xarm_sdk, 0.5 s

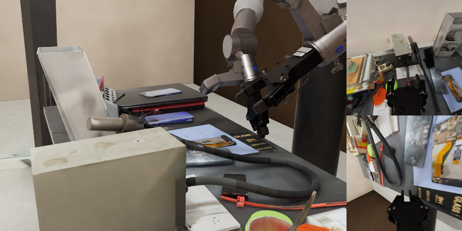R 190 27 60, 5 63 -77, -9 -77 -63, 16. L 365 236 213, 81 -10 -57, -14 -99 -2, 70. Camera 709 778 384, -33 -90 -30, -94 34 0
right.set_servo_cartesian([190.1, 26.5, 60.4, -140.7, 1.3, -6.0])
right.set_gripper_position(196)
left.set_servo_cartesian([364.8, 236.2, 213.4, -178.1, -54.9, -9.4])
left.set_gripper_position(850)

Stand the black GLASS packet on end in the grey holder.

right.set_servo_cartesian([177.7, 44.8, 30.3, -140.0, 0.5, -2.9])
right.set_gripper_position(187)
